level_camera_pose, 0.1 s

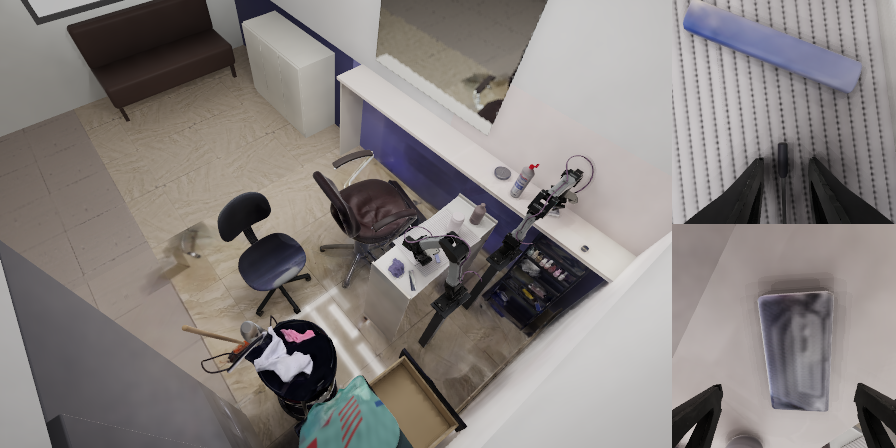R 1240 1635 1291, 11 99 10, -25 12 -96, 89. L 517 1851 1038, 41 89 21, 46 0 -89, 29. Camera 2139, 0 82 57, 100 0 0
R810909573511599510475512404089 L629963510541589521546500411029

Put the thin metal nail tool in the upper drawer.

R810909573511599510475512404090 L630964511541588523547501412028
